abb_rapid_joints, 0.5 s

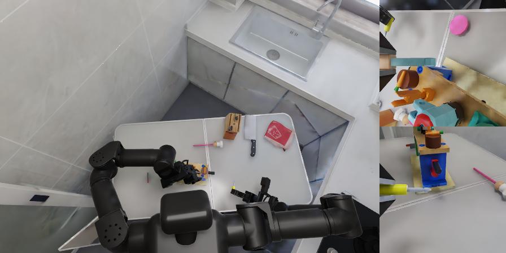R joints 0 -103 80 -133 -117 -15 21, 141 -265 145, 41 65 -64, -25 -59 -76, 14. L joints -75 27 -87 -123 -66 -59 -41, 232 -72 236, 2 -48 -88, 96 24 -11, 19. Camera 76 -20 1373, 35 -2 -93, -8 -100 0
T_ROB_R: MoveAbsJ [0.3,-102.7,80.4,-133.1,-117.1,-15.3,21.3], vmax, fine, tool0;
T_ROB_R: g_MoveTo 14.2;
T_ROB_L: MoveAbsJ [-74.8,27.4,-87.3,-123.3,-66.5,-59.2,-40.8], vmax, fine, tool0;
T_ROB_L: g_MoveTo 18.9;

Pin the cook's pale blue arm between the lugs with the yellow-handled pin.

T_ROB_R: MoveAbsJ [-1.1,-98.2,78.6,-137.1,-115.7,-15.5,19.2], vmax, fine, tool0;
T_ROB_R: g_MoveTo 0.0;
T_ROB_L: MoveAbsJ [-75.2,29.0,-80.7,-124.1,-84.0,-64.6,-18.8], vmax, fine, tool0;
T_ROB_L: g_MoveTo 5.3;
